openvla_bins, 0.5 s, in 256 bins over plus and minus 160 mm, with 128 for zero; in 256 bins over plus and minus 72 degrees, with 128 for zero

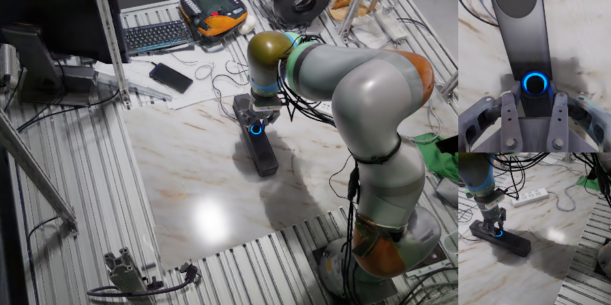R 95 -88 1470, -7 50 87, 99 -9 13, 45. Camera 1330, 8 -46 -89

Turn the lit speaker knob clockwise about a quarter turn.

133 102 76 127 128 128 255
